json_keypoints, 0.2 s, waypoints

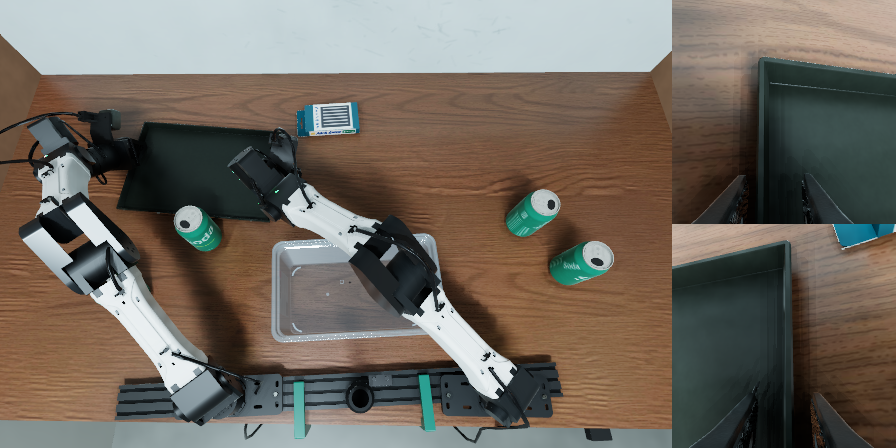R 489 183 19, 73 11 -67, -10 -96 -26, 27. L 550 522 21, 70 -26 -67, -11 -96 26, 27. Camera 49 34 808, 35 1 -94, 0 -100 -2
{"right": {"points": [401.3, 170.7, 99.5, 491.7, 205.9, 25.0, 486.9, 160.8, 12.7]}, "left": {"points": [466.4, 553.3, 101.2, 547.3, 499.8, 26.8, 552.4, 544.6, 14.8]}}

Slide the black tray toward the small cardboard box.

{"right": {"points": [406.5, 169.1, 99.0, 495.7, 198.9, 22.4, 492.2, 165.1, 13.3]}, "left": {"points": [468.0, 554.0, 101.1, 550.1, 507.8, 24.7, 553.4, 540.9, 16.0]}}
